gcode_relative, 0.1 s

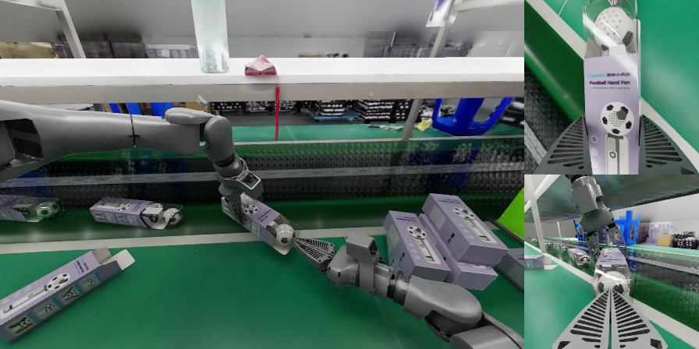R 297 -70 95, 65 73 -20, 75 -67 0, 0. L 429 69 101, 26 -22 -94, -69 63 -34, 91. Base. Camera -117 31 577, 85 0 -52, -1 -100 0

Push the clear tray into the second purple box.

T1 G91 G1 X2.0 Y2.5 Z0.0
T2 G91 G1 X-0.3 Y-0.1 Z-0.5 A0.0 B0.0 C0.0 S78.2
